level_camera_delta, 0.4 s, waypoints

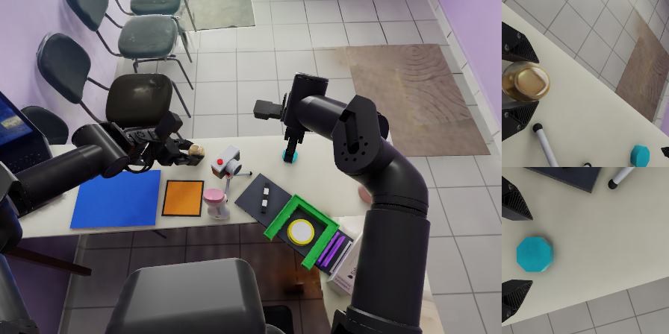R 132 866 493, 0 100 0, 28 0 96, 71. L -183 883 495, 53 76 36, 56 0 -83, 46. Camera 919, 0 89 45, 100 0 0

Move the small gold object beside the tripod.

R500500500500500500501 L500507501500500500455
